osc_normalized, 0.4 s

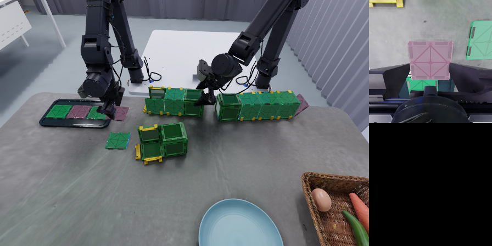R 253 -325 38, -1 -5 -100, 100 -1 0, 70. L 186 -11 77, -2 -67 -74, 100 -2 0, 81. Camera 787 -32 560, -69 -3 -73, -5 100 1

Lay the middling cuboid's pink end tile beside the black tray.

[0.333, -0.150, 0.003, 0.051, -0.003, 0.024, -0.15, 0.000, 0.000, 0.000, 0.000, 0.000, 0.000, -0.13]
